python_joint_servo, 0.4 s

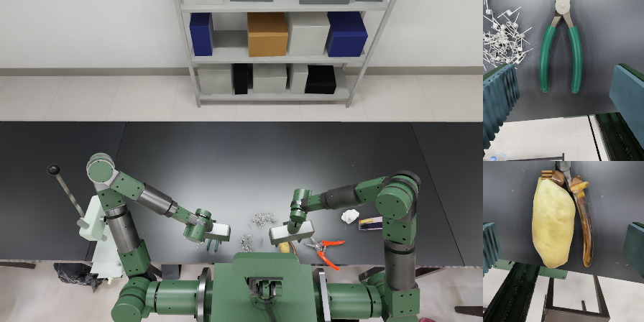R joints 53 102 -41 -114 145 38 63, 231 -115 73, 0 0 -100, 21 -98 0, 86. L joints -50 79 28 -140 -118 47 -99, 236 187 66, 0 0 -100, -11 -99 0, 63. Camera -89 38 1206, 52 3 -85, 2 -100 -2
right.servo_j([0.924, 1.773, -0.712, -1.992, 2.536, 0.660, 1.107])
right.gripper.move(0.086)
left.servo_j([-0.864, 1.382, 0.489, -2.446, -2.060, 0.814, -1.721])
left.gripper.move(0.063)

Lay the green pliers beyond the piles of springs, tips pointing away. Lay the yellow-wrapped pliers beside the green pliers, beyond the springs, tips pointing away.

right.servo_j([0.867, 1.841, -0.767, -1.990, 2.498, 0.567, 1.130])
left.servo_j([-0.828, 1.430, 0.565, -2.508, -1.886, 0.720, -1.814])
left.gripper.move(0.053)
